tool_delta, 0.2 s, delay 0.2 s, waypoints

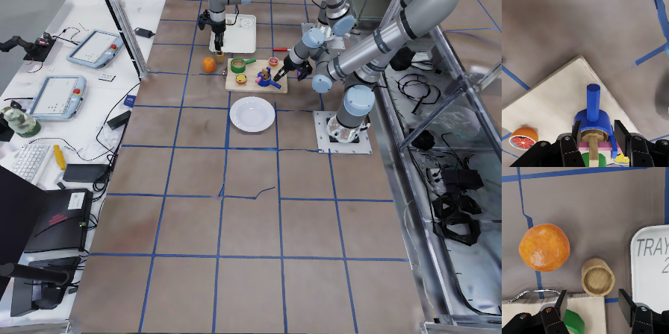R -135 910 1223, 1 100 1, 10 -1 99, 62. L 167 902 1013, -36 90 26, -59 0 -81, 41. Camera 1000, 3 88 48, 100 -3 0

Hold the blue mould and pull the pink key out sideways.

R433437480501500568474 L501500501499501500501
